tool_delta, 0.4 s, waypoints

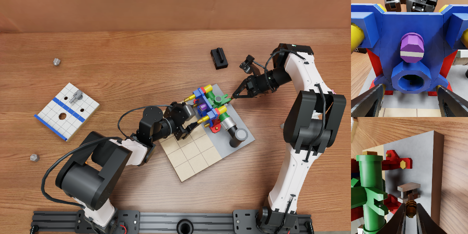R 214 795 386, -72 69 -10, 63 70 34, 14. L 63 785 306, 84 28 47, 49 1 -87, 60. Camera 888, 0 93 36, 100 0 0

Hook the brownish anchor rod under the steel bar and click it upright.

R500496504501500501486 L500500500500500500501
